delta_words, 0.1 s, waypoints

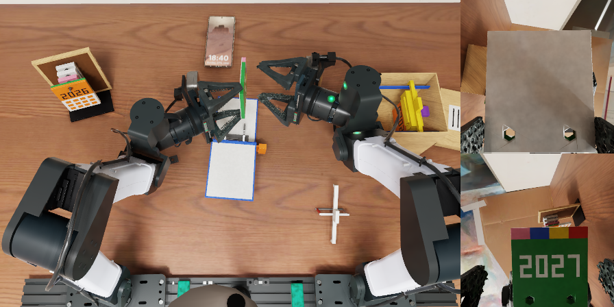R 64 663 386, -88 12 45, 7 99 -14, 93. L 12 669 346, 90 1 44, -7 -98 16, 79. Camera 883, 0 94 34, 100 0 0

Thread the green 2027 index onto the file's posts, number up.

R left 5 down 2 away 3 tipnear 1 cw 1 open 1 L up 1 away 1 tipleft 1 close 41
